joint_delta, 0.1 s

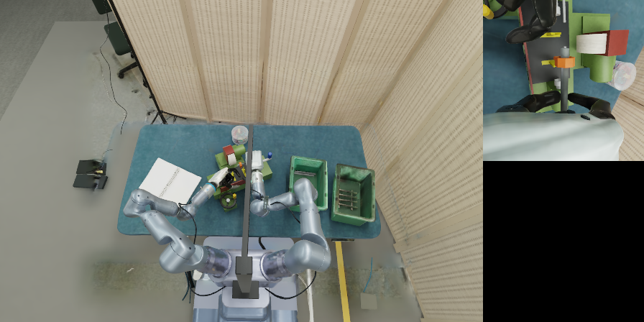R joints 79 -100 26 -93 -12 90 -64, 496 -6 214, 32 13 -94, 87 35 34, 9, tips 1 107 99, -20 121 130, -26 79 87, -42 75 79, -59 69 78. L joints -46 -74 -15 -114 43 53 -7, 392 50 209, -5 -90 -44, 99 -11 11, 42, tips 3 87 123, 21 125 145, 30 69 105, 44 68 91, 58 62 77. Camera -152 -7 1407, 48 3 -88, 3 -100 -2

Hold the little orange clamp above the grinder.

R467529491442496539502491t500500500 L509443469527493518458498t500500500i500500500
